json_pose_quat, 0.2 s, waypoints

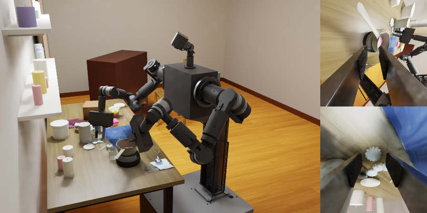R 512 -361 25, 19 20 -96, -71 71 1, 41. L 484 157 207, 0 -70 -72, 0 -72 70, 19. Base. Head -32 60. Camera 974 1346 861, -44 -83 -34, -88 47 0
{"right": {"position": [0.512, -0.361, 0.025], "rotation": [0.129, -0.378, 0.915, 0.057], "gripper": 0.041}, "left": {"position": [0.484, 0.157, 0.207], "rotation": [0.377, 0.926, 0.000, -0.001], "gripper": 0.019}, "base": [0.000, 0.000, 0.000], "head": [-0.550, 1.048]}

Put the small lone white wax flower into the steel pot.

{"right": {"position": [0.511, -0.360, 0.019], "rotation": [0.131, -0.377, 0.915, 0.057]}, "left": {"position": [0.484, 0.157, 0.206], "rotation": [0.377, 0.926, 0.000, 0.000], "gripper": 0.020}, "base": [0.000, 0.000, -0.001], "head": [-0.548, 1.046]}
